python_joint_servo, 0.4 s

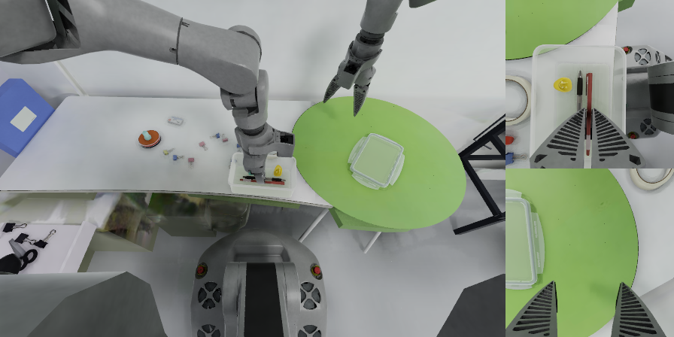R joints 54 -28 -138 -50 12 37 57, 635 -291 110, 9 -6 -99, 60 80 0, 106. L joints -42 26 110 -115 -71 64 -12, 371 -4 34, -1 -12 -99, -100 9 0, 9. Base. Head 0 57. Camera 45 25 607, 54 0 -84, 0 -100 0
right.servo_j([0.934, -0.489, -2.402, -0.874, 0.206, 0.649, 1.003])
right.gripper.move(0.106)
left.servo_j([-0.740, 0.458, 1.921, -2.008, -1.231, 1.123, -0.218])
left.gripper.move(0.009)
base.move(0.000, 0.000, 0.000)
head.move(0.000, 1.003)

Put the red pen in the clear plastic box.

right.gripper.move(0.108)
left.servo_j([-0.742, 0.456, 1.923, -2.006, -1.231, 1.118, -0.213])
left.gripper.move(0.003)
base.move(0.000, 0.000, 0.001)
